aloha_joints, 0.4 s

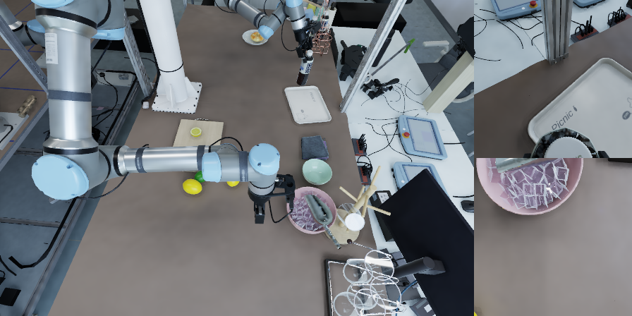R joints 88 -92 98 -91 133 1, 484 -783 223, 3 0 -100, 5 -100 0, 88. L joints -52 -139 -73 -122 -110 -31, 737 132 218, 42 -25 -87, -51 -86 0, 63. Camera 428 -1129 1017, -3 57 -82, 100 8 1
[-0.902, -2.419, -1.271, -2.126, -1.928, -0.547, 0.72, 1.541, -1.611, 1.715, -1.593, 2.328, 0.024, 1.00]

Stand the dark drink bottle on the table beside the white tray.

[-0.918, -2.404, -1.246, -2.165, -1.940, -0.540, 0.26, 1.541, -1.611, 1.715, -1.593, 2.328, 0.024, 1.00]
